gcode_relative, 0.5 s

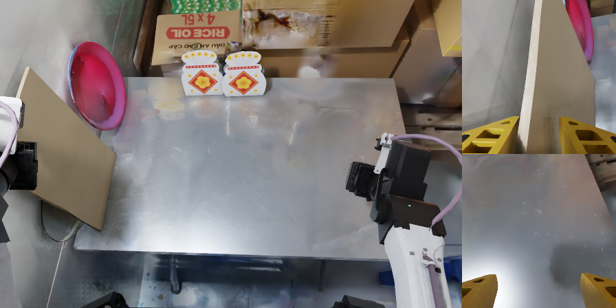R 290 -302 129, 61 -16 -77, -26 -97 0, 61. L 255 351 334, 72 32 -62, 10 -93 -36, 27. Camera -12 -27 825, 46 4 -89, 1 -100 -4

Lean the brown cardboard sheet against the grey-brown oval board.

T1 G91 G1 X0.0 Y0.0 Z0.0 A0.0 B0.0 C0.0 S60.9
T2 G91 G1 X-4.0 Y1.3 Z10.2 A0.1 B-0.2 C0.0 S28.2
